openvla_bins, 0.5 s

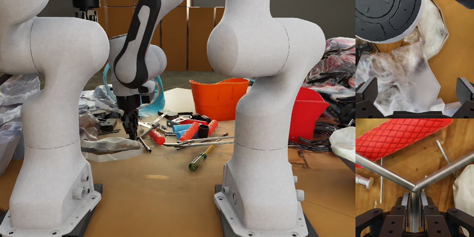R -147 61 1137, 8 92 37, -9 38 -92, 11. L -258 -210 995, -1 95 31, -3 31 -95, 85. Camera 408, 0 -96 -29

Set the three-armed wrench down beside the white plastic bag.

133 78 103 125 128 130 1 128 128 128 128 128 128 255
